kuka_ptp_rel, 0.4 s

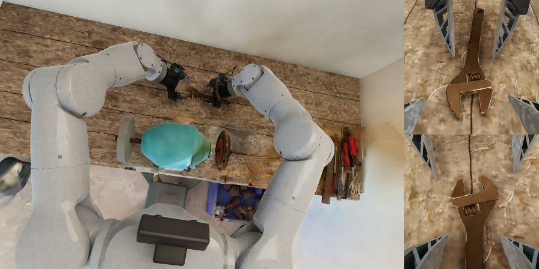R joints 11 -74 -63 -59 89 -10 49, 513 -58 23, 1 57 -82, 100 -1 0, 51. L joints 167 77 -111 -65 -104 -17 -42, 513 22 32, 8 -70 -71, -99 -12 0, 81. Camera 146 28 848, 23 -12 -97, 16 -97 16

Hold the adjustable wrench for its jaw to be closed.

R: PTP_REL {A1 -1.35, A2 -0.34, A3 -0.03, A4 1.22, A5 -0.05, A6 -0.48, A7 -0.09}
R: GRIP(50.0)
L: GRIP(82.5)
